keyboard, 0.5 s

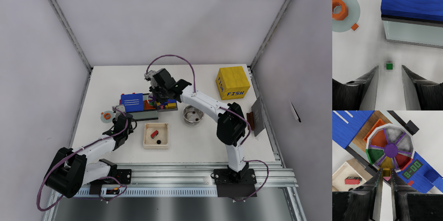R -58 791 541, -49 74 46, 69 0 73, 11. L -245 918 443, -18 64 75, 97 -1 24, 34. Camera 966, -2 86 51, 100 2 0

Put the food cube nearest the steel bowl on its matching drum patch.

R> a4 f11 w2 x11 L> w1 x1
